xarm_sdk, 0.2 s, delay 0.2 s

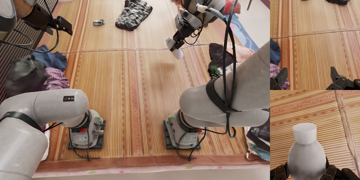R 495 -265 160, -8 43 -90, 99 -10 -13, 65. L 345 335 380, 45 -1 -89, -4 -100 0, 89. Camera -96 -6 712, 41 0 -91, 0 -100 0
right.set_servo_cartesian([494.6, -264.9, 159.6, -171.7, -24.4, 80.5])
right.set_gripper_position(619)
left.set_servo_cartesian([345.1, 334.8, 379.9, -179.7, -26.9, -2.4])
left.set_gripper_position(847)

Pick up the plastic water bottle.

right.set_servo_cartesian([523.3, -301.6, 161.6, -173.4, -46.5, 87.4])
right.set_gripper_position(237)
